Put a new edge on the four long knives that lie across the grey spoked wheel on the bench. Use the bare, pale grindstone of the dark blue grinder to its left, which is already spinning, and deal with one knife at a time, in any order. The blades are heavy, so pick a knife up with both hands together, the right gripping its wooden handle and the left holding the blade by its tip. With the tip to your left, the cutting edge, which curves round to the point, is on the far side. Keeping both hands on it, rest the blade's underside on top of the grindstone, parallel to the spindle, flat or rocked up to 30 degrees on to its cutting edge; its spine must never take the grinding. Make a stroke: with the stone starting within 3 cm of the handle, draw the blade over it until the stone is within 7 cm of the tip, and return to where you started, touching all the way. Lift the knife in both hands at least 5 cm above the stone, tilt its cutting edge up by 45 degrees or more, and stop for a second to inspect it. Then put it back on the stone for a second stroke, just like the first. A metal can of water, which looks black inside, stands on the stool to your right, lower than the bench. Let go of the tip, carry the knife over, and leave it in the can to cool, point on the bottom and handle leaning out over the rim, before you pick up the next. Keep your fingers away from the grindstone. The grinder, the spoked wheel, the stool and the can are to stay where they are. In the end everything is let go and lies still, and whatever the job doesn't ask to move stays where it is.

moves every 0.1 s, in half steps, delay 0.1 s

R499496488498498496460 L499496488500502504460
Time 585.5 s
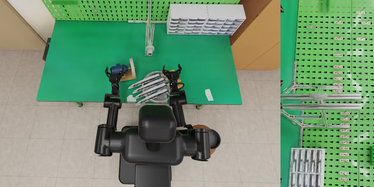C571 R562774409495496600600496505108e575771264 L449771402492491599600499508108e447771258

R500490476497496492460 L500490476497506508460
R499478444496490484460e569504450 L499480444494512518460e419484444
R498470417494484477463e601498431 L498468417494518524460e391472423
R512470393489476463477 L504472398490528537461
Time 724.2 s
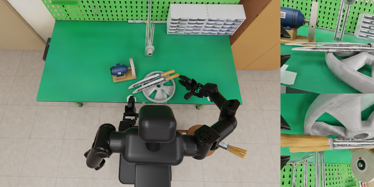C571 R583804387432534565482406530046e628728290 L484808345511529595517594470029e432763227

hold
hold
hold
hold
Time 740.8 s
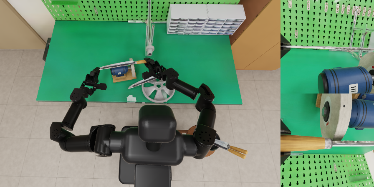C571 R509779415444540573493410543031e598731312 L418775394526525593504596473003e393734259

R490514497 L512516501
R488512495 L514512499
R494508495 L520508500
R503506494 L526508500
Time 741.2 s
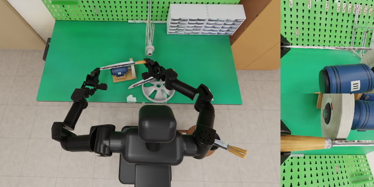C571 R509780416445539574494410543031e597732311 L418776395525525594504596473003e394736260

R520506498 L544508502
R534506501 L556510501
R552506507498498496490 L572510505500506496498
R564506508 L584510508500506496498
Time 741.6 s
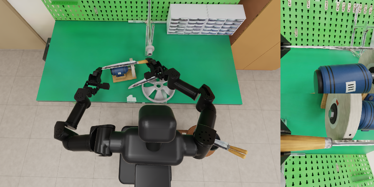C571 R516780417444539573493410543031e600731310 L424777397524525594504596473003e396739261

R569506511 L592508509498504496498
R569506511 L591506511498504496498
R546506506498500496490 L568504504500504496498
R548506506 L570504505500506496498
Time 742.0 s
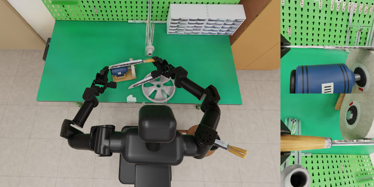C571 R529779420445540574492410543031e606729309 L437778400525525594505596473003e402745264

R558504507 L578506507
R548506504 L568504504500504496498
R548506506498500496490 L570504505501504494498
R556504507 L575506509
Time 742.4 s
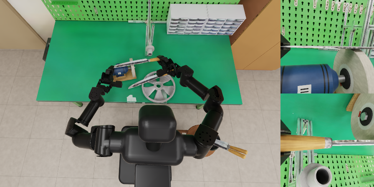C571 R538779422445540574491410542031e610727308 L446779402525524594506596474003e406750267

R548504506 L568504504498504496498
R546504506 L566504504498504496498
R554502507500498498490 L574504507
R546502506 L566504504
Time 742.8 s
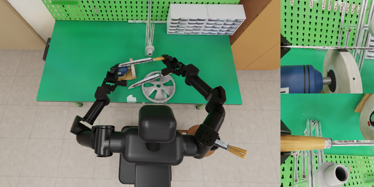C571 R549779424446541573490410542031e612726307 L458779404525523594507596474003e412754270

R544500506 L566504504500506496498
R550498507500498496490 L570504507
R555498509 L576504505
R547500508e498502500 L568504504
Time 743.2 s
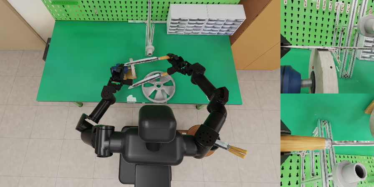C571 R560778426447541574489410542031e613725307 L468779406526523594508596475003e418757274

R530500505e496506500 L550502501
R518502502 L536502499
L522504498
R496502500 L518504498
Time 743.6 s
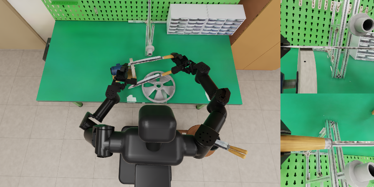C571 R565778427447541574488410542031e614725306 L474779407527523594508596474003e421758276

R484502497 L509504495
R474504494 L499504492
R459504488 L483504488
R447506485 L471504485
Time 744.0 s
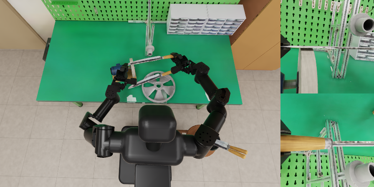C571 R563778427448542574488410542031e613725306 L471779407527523594508596474003e420758275

R431506482 L456504482
R421508481498496504490 L444504479
R412510478498496504490 L434504478498502502498
R412510478 L434502480
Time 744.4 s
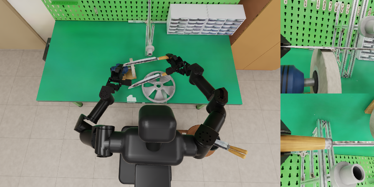C571 R551779425447541574489410542031e613727306 L460779404527523593508596474003e413755271

R436506480 L459504486498500504498
R438506480498496502490 L463504486
R430508479 L456502482
R434508480498494504490 L459502484
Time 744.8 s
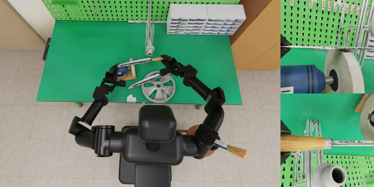C571 R541779423448541575490410543031e610729307 L449778402526524594507596474003e407750268

R432508480500494504490 L457502484
R426508479 L452502481498504502498
R434506480 L457504486
R434506478 L459504486
